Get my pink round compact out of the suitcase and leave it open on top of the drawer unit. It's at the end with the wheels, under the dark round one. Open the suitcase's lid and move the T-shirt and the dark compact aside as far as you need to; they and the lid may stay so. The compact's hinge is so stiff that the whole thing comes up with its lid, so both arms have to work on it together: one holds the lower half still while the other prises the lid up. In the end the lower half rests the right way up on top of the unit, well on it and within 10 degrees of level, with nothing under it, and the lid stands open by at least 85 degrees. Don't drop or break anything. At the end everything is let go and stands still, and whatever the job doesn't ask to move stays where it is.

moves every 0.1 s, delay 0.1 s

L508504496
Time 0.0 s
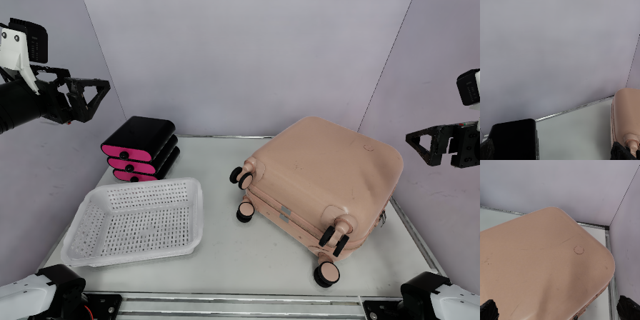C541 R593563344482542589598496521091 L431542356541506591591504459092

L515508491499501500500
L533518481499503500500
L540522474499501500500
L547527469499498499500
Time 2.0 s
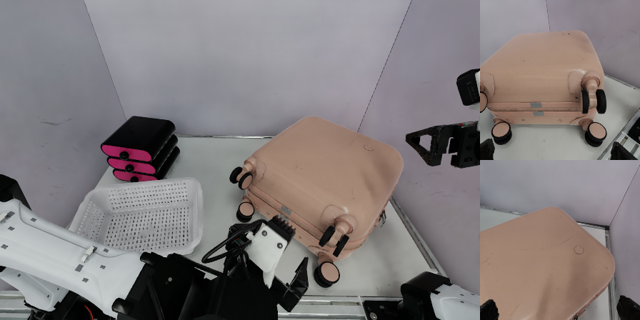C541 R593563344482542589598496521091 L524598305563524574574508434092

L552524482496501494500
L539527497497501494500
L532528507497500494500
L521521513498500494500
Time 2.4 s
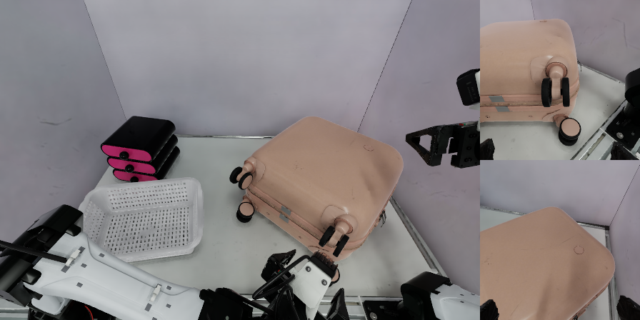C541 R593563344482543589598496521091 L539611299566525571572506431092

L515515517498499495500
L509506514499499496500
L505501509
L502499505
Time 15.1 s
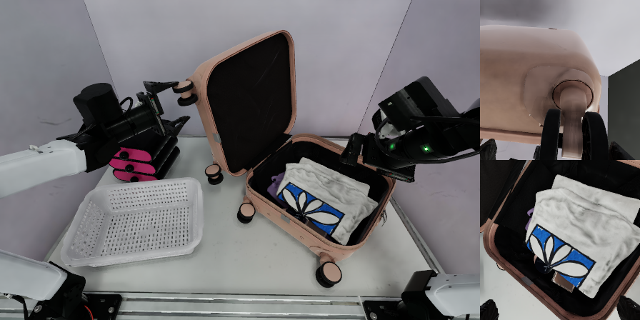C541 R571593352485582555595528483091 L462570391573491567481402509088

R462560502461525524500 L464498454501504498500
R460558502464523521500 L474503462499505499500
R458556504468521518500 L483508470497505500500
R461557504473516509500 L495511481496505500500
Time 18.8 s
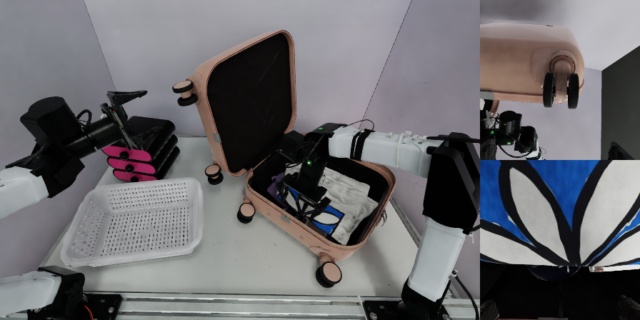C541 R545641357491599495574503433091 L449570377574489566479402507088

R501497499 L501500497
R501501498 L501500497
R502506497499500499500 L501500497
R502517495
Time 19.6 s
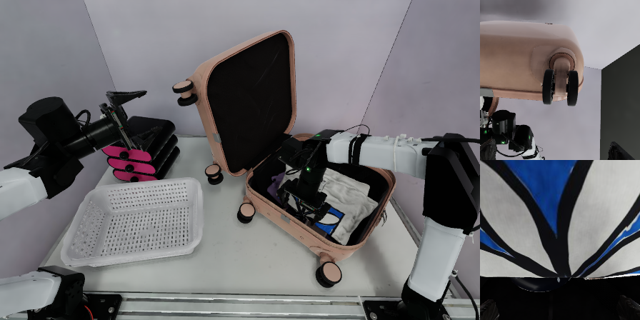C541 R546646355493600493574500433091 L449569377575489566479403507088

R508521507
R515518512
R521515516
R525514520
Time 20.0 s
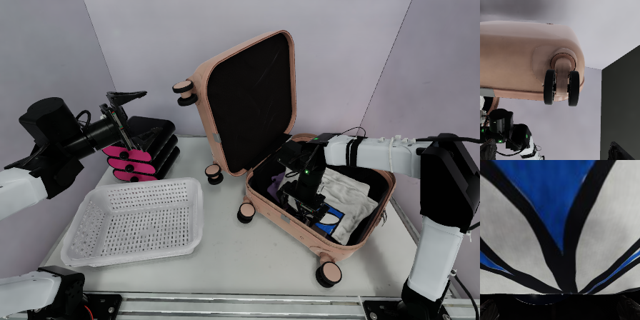C541 R547649356493600493574500433091 L449570377575489566479403508088

R525512521
R521511518499497499500
R517509516499497499500
R510506510500497499500
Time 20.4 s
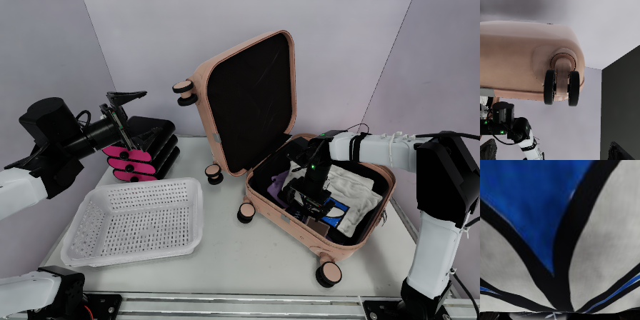C541 R553650362493599492573499431091 L449570377575489566479403508088

R505503506500497499500
R497495498500497498491
R491487493501498497491
R484481488504499494486
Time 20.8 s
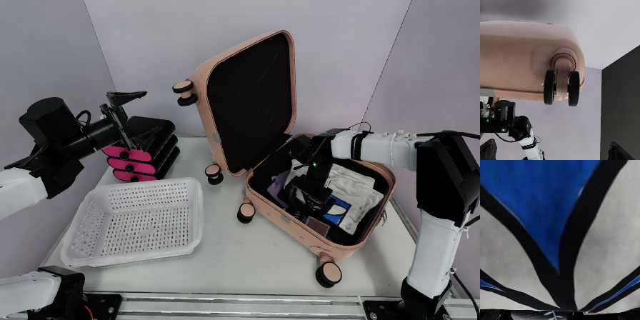C541 R553649363493600493573501432086 L449570377575489566479403508088

R478479481506499492491
R483483483506500492494
R492487489505502493500
R500489496505504494500
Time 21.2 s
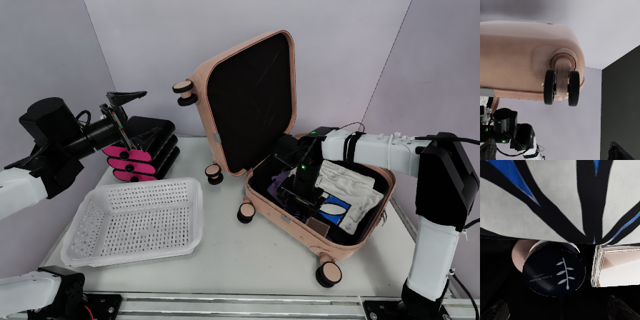C541 R545645358499600498577500436074 L449570377575489566479403508088

R504491499504504495500
R504493500503503497500
R504495499502502498500
R504496499
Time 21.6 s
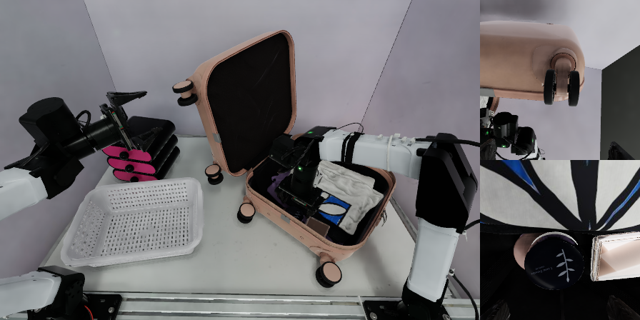C541 R545643358503600502575499434074 L449570377575489566479403508088

R504496500
R504496499
R503496499
R503496499
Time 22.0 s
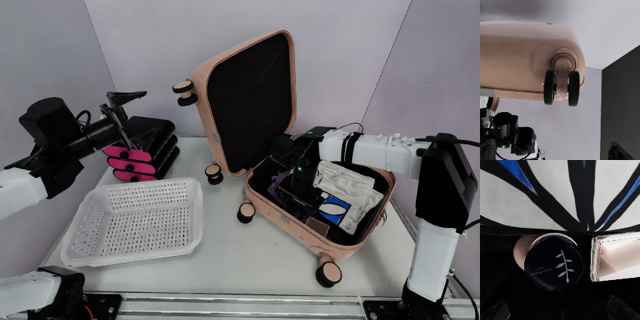C541 R545643358503600502574499433074 L449570377575489566479403508088

R503496499
R503496499
R503496499
R503496499
R502496499
R501497500
hold
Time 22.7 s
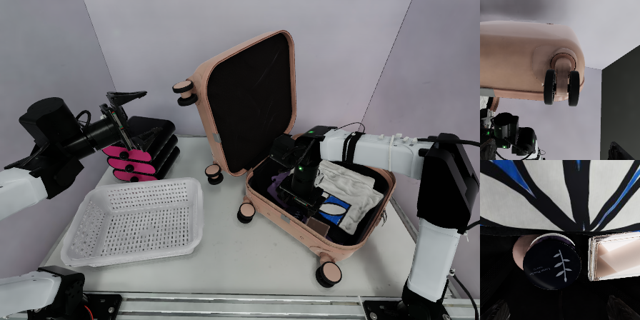C541 R545642358504600502574499433074 L449570377575489566479403508088

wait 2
R500502501
R500505502
R500512503499500501500
R500519505
R501519504
R501525503
R501527503
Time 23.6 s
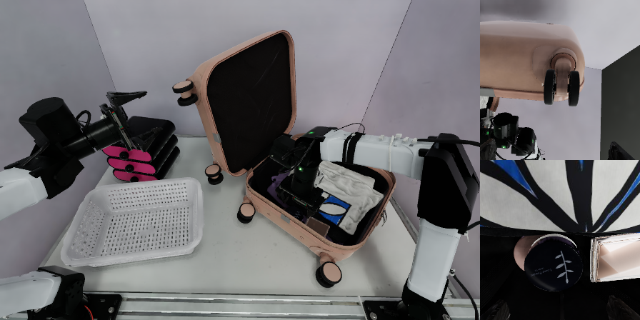C541 R545643358503600503574500433074 L449570377575489566479403508088

R502528503
R502525503497499500500
R502526502497499500500
R502527502496499500500
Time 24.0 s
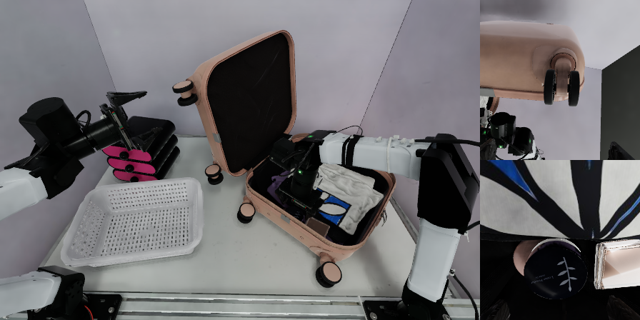C541 R545645359502600504574501433074 L449570377575489566479403508088

R502529500496499499500
R502528500496499499500
R502527499496499499500
R502526499496499499500
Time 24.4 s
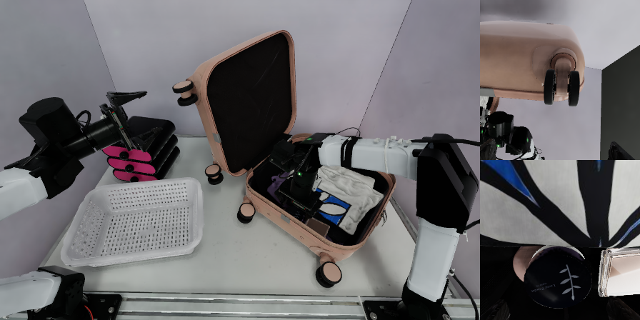C541 R545648359502600504574502433074 L449570377575489566479403508088

R503524499496499499500
R503523498495499499500
R503522498495499499500
R503521498495499499500
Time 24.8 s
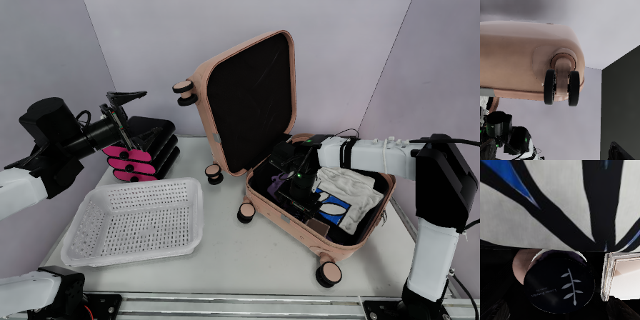C541 R545649360502600505574502433074 L449570377575489566479403508088

R503521498495499499500
R503520498495499499500
R503520497495499499500
R503518497496499499500
R501513497497499500500
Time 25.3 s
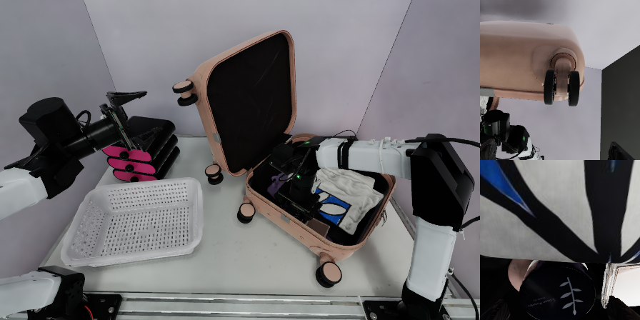C541 R545651360503600503574500433074 L449570377575489566479403508088

R501511498
R501511498
R501511497497499500500
R501511497497500500500
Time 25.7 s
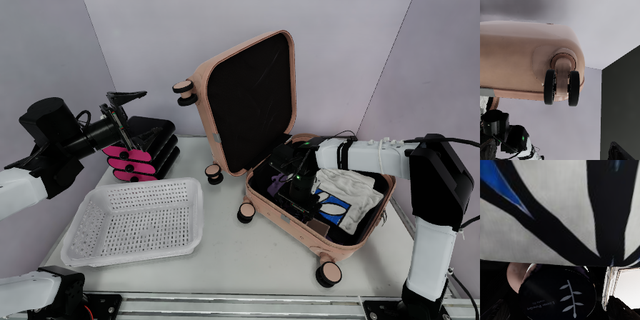C541 R545651360502600503574500433074 L449570377575489566479403508088

R501511497497500500500
R501511497497500500500
R501511497497500500500
R501511497497500500500
R502510497497500499500
R501507499
R500503500
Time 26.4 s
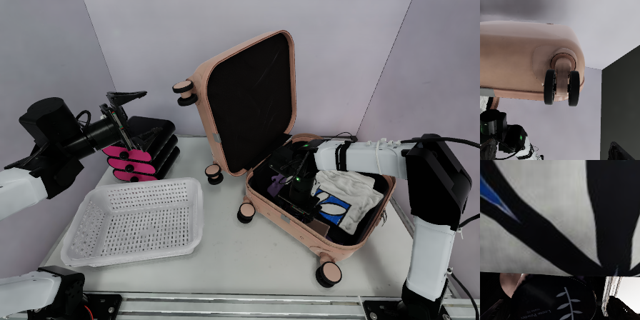C541 R545653359503600502574499433074 L449570377575489566479403508088

hold
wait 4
R500501500499499500495
R500501500499499500495
R500501500500500500492
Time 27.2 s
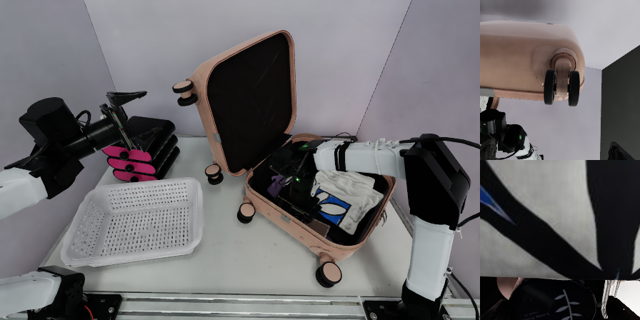C541 R546654359503600501574498433071 L449570377575489566479403508088

R499500501501500500492
R499500502501500500492
R499500502501500500492
R499500502501500500492
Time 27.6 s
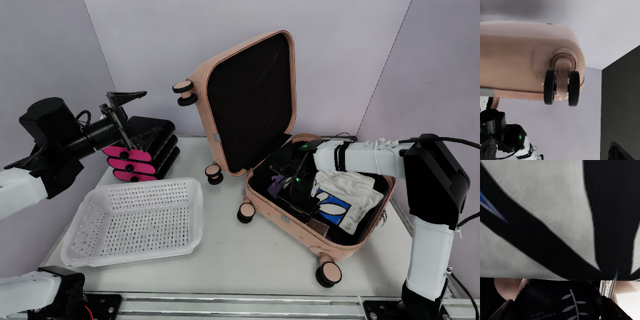C541 R546654358503600500575498433062 L449570377575489566479403508088

R499500502501500500492
R499500502501500500495
R499500502501500500495
R499494502501500501506
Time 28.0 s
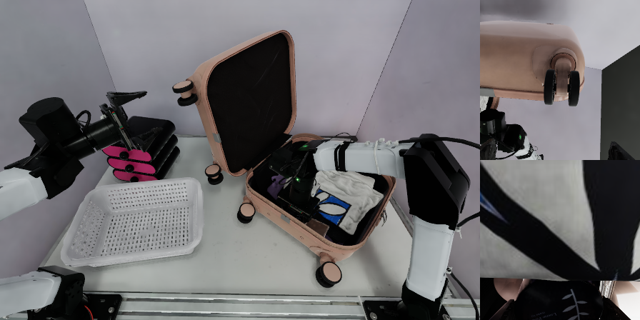C541 R546654358503600500575498433060 L449570377575489566479403508088

R499488502
R499473502501500502500
R499458502501500503500
R503447502501500504500
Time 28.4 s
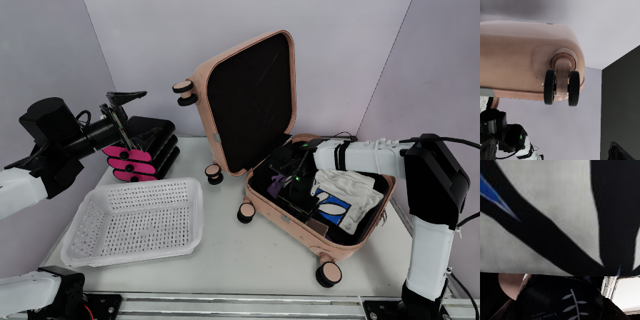C541 R545652359502600501575499433060 L449570377575489566479403508088

R509442499500500504500
R526450497499500504500
R539456497500499503500
R535465496500499503500
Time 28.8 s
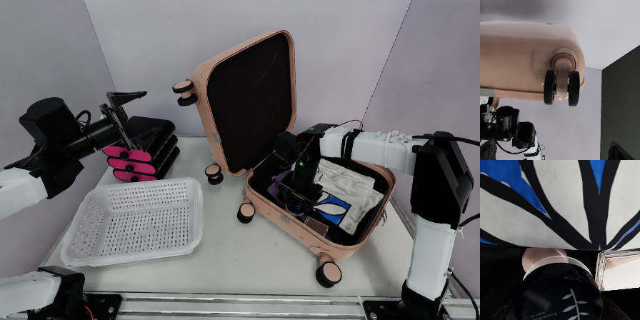C541 R547642362500600501574501432060 L449570377575489566479403508088

R539474496
R540484493499497501500
R543489493499497501500
R547488496500497501500
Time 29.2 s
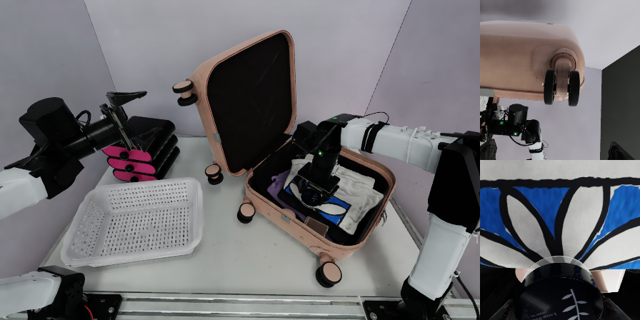C541 R558638365498600500573502432060 L449570377575489566479403508088

R546485498501497502500
R541486498501496502500
R527487496501496502500
R522490494501495501500
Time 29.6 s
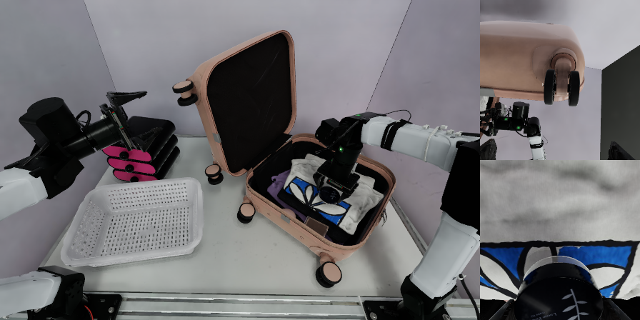C541 R572637367498600500572501430060 L449570377575489566479403508088

R519492493501496501500
R519493492501496500500
R520492495502498500500
R513490495503498501500
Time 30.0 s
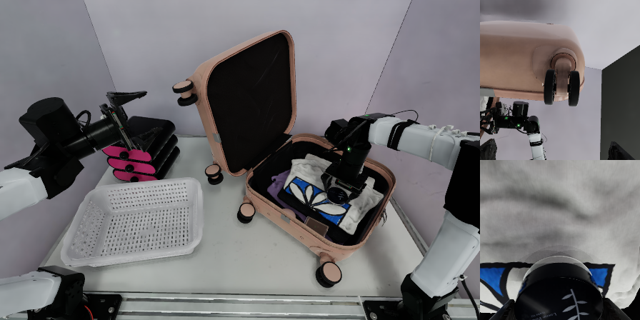C541 R578639367499600498573499432060 L449570377575489566479403508088

R508492494503498500500
R505494494503498499500
R505497495503499499500
R506500495503499498500
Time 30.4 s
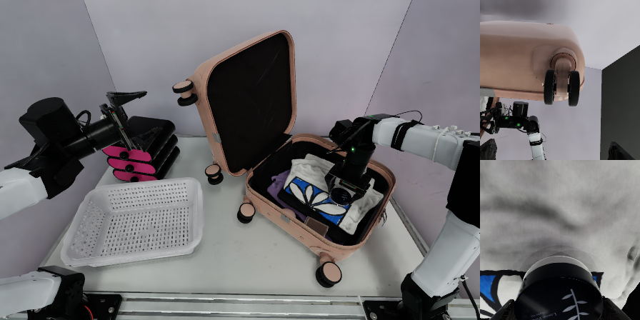C541 R580639367499600498574499433060 L449570377575489566479403508088

R505499495503499498500
R505500495503500497500
R505502496502500497500
R505502496502500497500
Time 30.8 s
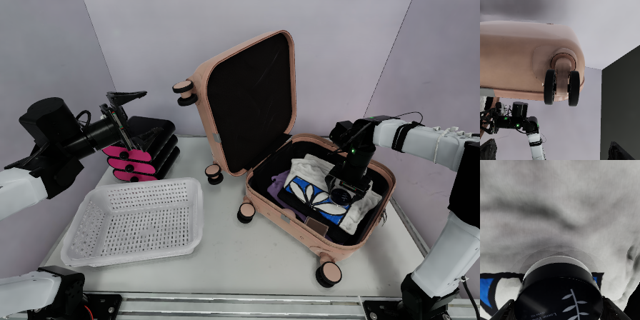C541 R581640367499600499574500433060 L449570377575489566479403508088

R506502496502500497500
R506501496501500497500
R506501496501500496500
R505501496501500496500
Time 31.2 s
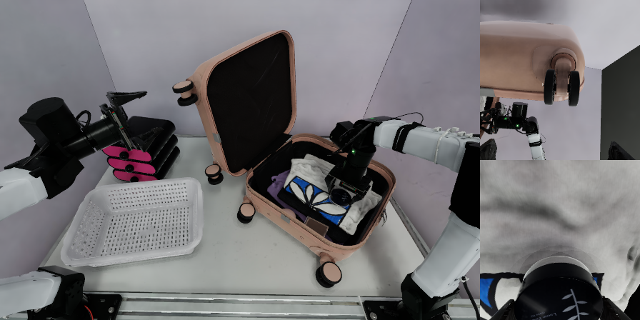C541 R581640367498600499574501433060 L449570377575489566479403508088

R505501496501500496500
R506501496501500496500
R506501496501500496500
R507501496501500496518
R506501496501500496518
R506500496501500497514
R504497498
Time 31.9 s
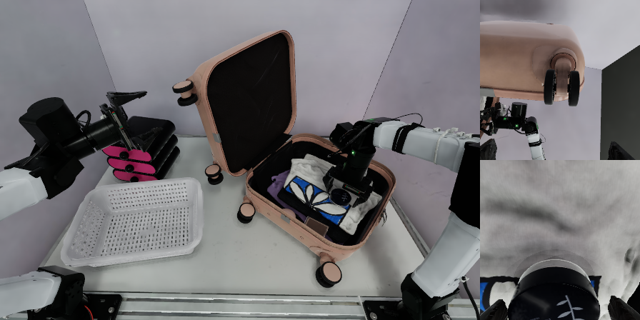C541 R581641367500600499574499433077 L449570377575489566479403508088

R503492498
R503487497501500500500
R495481496502500501500
R487474496503500502500
R471475495504500502500
R459480493505500500500
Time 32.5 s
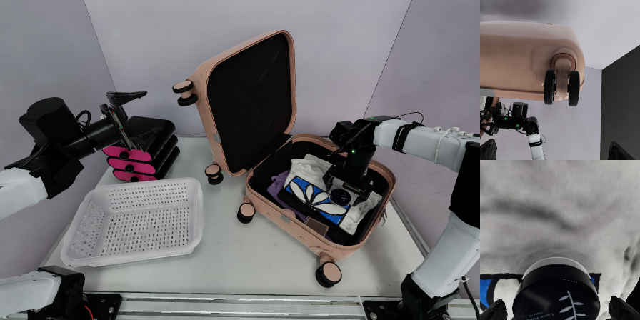C541 R580639367500600500575500433077 L449570377575489566479403508088

R460486490504501500500
R460491490504503498500
R463494493505505497500
R463495496505505496500
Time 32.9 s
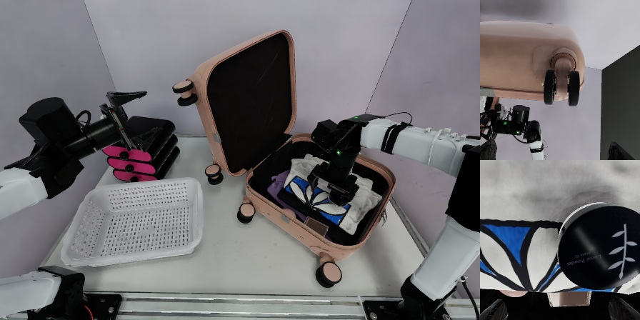C541 R567637364499600503577502436077 L449570377575489566479403508088

R459496496506505496500
R459496497507505496500
R464495497507505496500
R468500498506505496500
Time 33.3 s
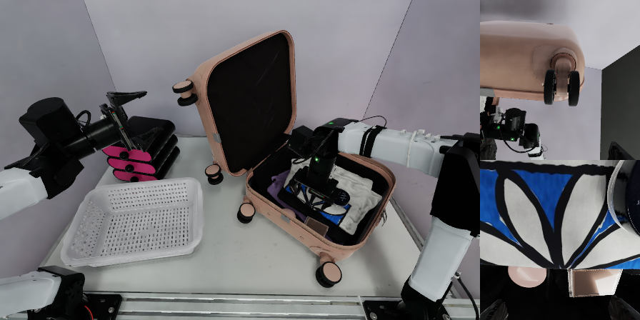C541 R554639362503600505577500437077 L449570377575489566479403508088

R473503500506505496500
R479505501505505497500
R484506502504504498495
R487504503504504499495
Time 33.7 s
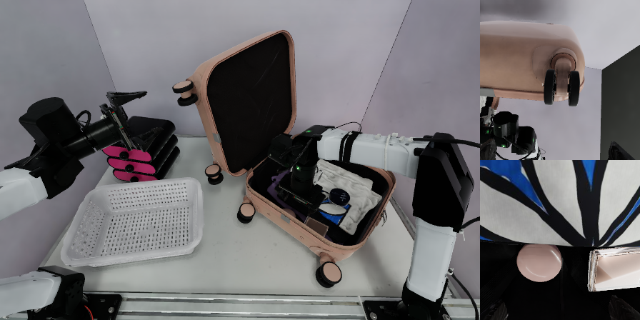C541 R545643360508600505576497436077 L449570377575489566479403508088

R490502505505503500500
R491501505505502500500
R491500504505501500500
R493498503504501500500
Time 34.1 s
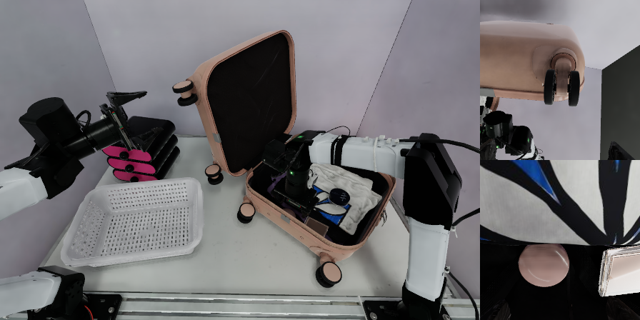C541 R543647361509599506575497434073 L449570377575489566479403508088

R494499502504501500500
R494499502503501500500
R494500501503501500500
R495499501503501499500
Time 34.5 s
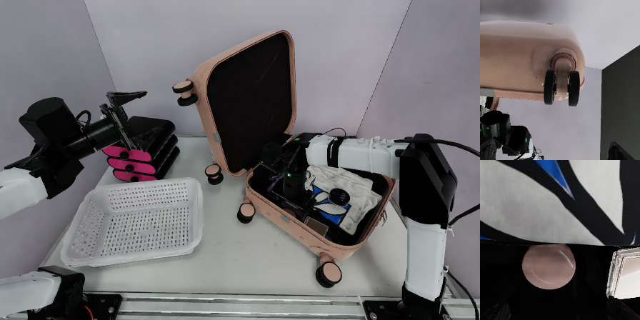C541 R542649361509599506575497434073 L449570377575489566479403508088

R496497500503501499500
R497494500503501500500
R498492501504501500500
R498492501504501500500
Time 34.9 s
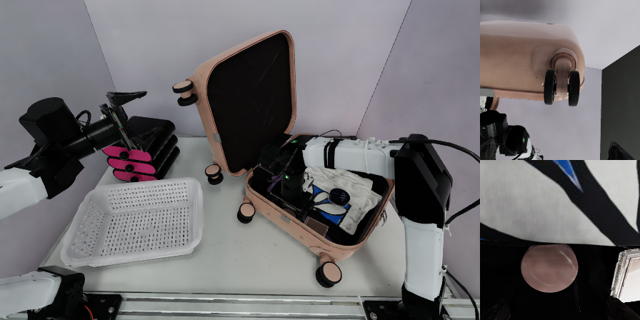C541 R541650361510599505575496434073 L449570377575489566479403508088

R499492501503501500500
R499492501503501500500
R499492501503501500500
R499492501503501500500
R499492501503501500500
R499492501503501500500
R499492500503501500500
R499493500
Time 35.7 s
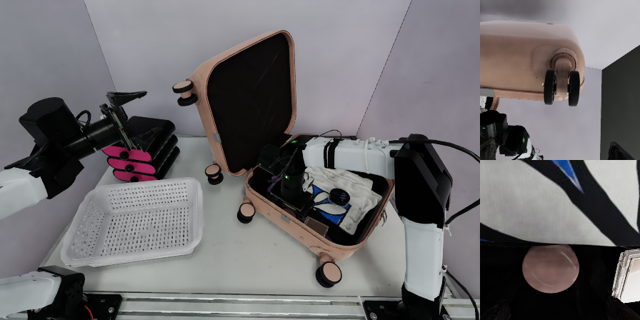C541 R541650361510599506574497433073 L449570377575489566479403508088

R498493501
R499493501
R499493502
R499493502
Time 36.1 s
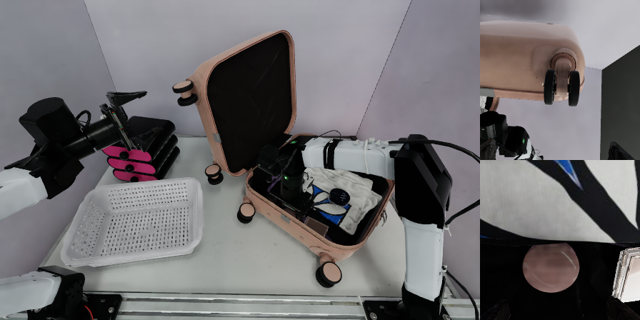C541 R541650361511599507574497433073 L449570377575489566479403508088

R499493502
R499493502
R499493502
R498493502
R498493501
R499494501
R499495500
R499495500
R499495500
R500498501
R500501501
R501509503
R502515503
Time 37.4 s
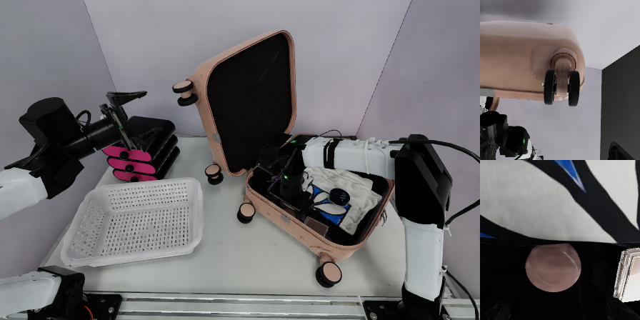C541 R540650362510599508574498433073 L449570377575489566479403508088

R503516502
R506520500
R507520500
R507521500
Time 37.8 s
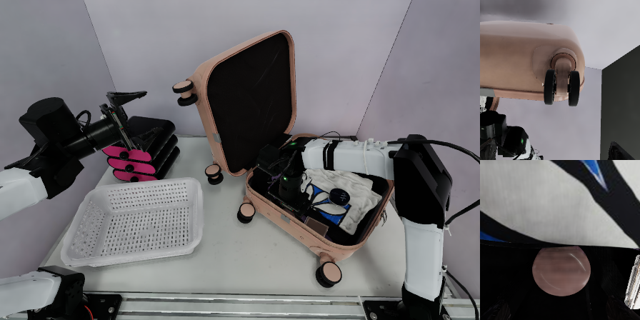C541 R539651363508599510574501433073 L449570377575489566479403508088

R507520499498499497500
R507521499498499497500
R508523498497499497500
R509524497497499497500
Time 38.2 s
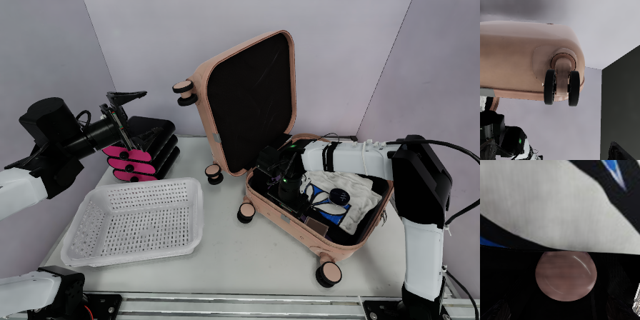C541 R539653363507599512574503433073 L449570377575489566479403508088

R509523496496499496500
R509522497496499496500
R509520497496499496500
R509519497496499496500
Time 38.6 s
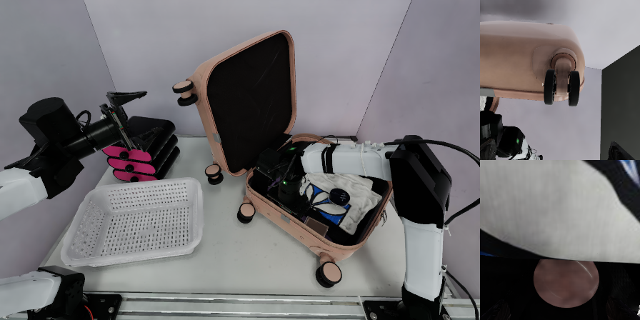C541 R539655363507599512574503433073 L449570377575489566479403508088

R509518496496499496500
R510518496496499496500
R510518496496499496500
R510518496496499496500
R510518495496499496500
R510518495496499496500
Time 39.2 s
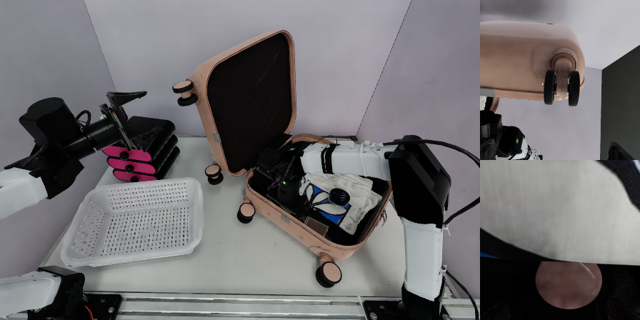C541 R539655364506599512574503433073 L449570377575489566479403508088

R509516496496499496500
R506512498497499497500
R506510498497499498500
R506510498497500498500
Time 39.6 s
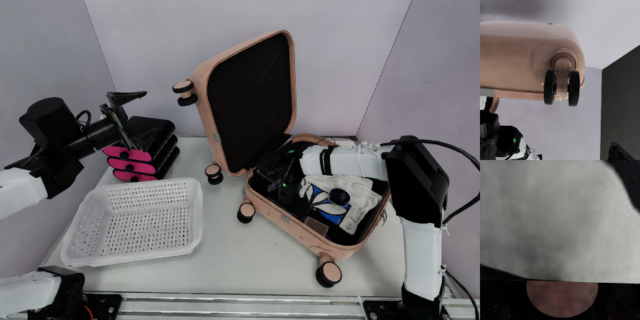C541 R540657363508599511574501433073 L449570377575489566479403508088

R506510498498500498500
R506509498498500498500
R505509498498500498500
R506509497497499498500
R506509497497500498500
R506509497497500498500
R506509497497500498500
R506509497497500498500
R506509497497500498500
R505509497497499498500
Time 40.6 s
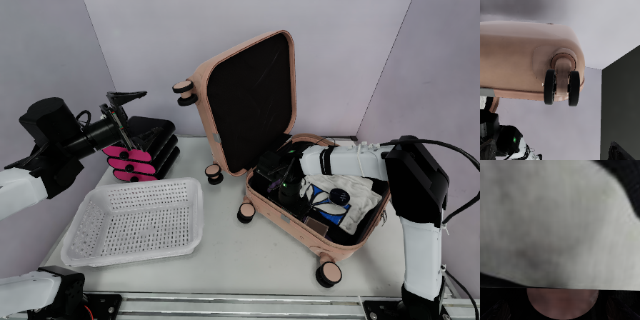C541 R540657363508599511574501433073 L449570377575489566479403508088

R504508497498499498500
R501504498
R500501498
hold
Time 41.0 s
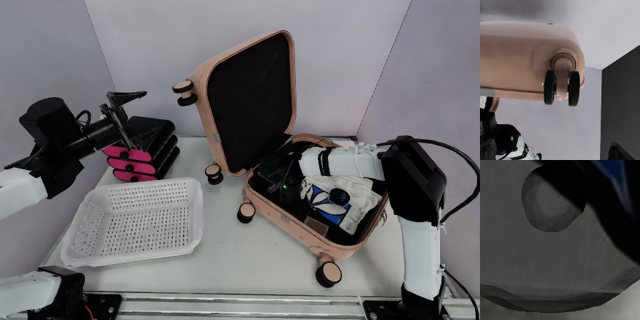C541 R541659363510599509574499433073 L449570377575489566479403508088

hold
R499500499500499500494
R499500499500499500494
R499500499500500500489
R499500499500500500489
R499500499500500500489
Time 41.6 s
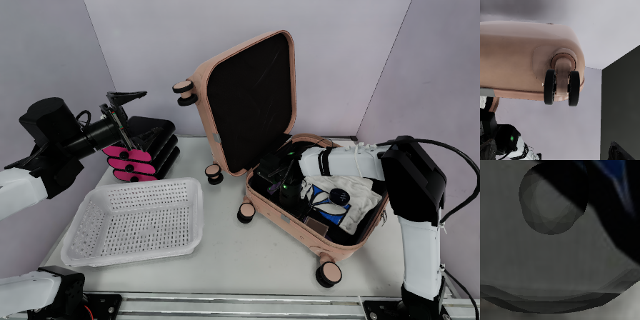C541 R541659363510599509574499433063 L449570377575489566479403508088

R499500499500500500489
R500500499500500500489
R500500499499500500494
R500500499499500500494
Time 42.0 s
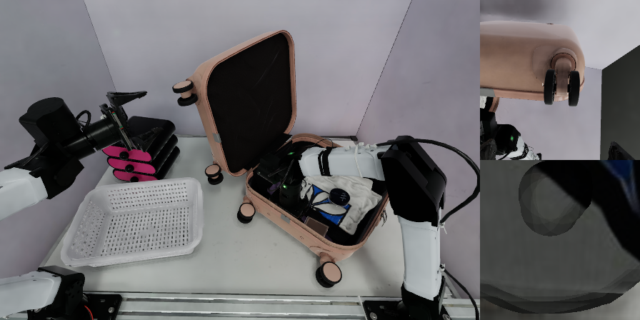C541 R541659363509599509574499433057 L449570377575489566479403508088

R500500499499500500494
R500500499500500500504
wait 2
R500495498 L501501498504500504500
R500489498 L502502495509500507500
R499475498 L504505488520500517500
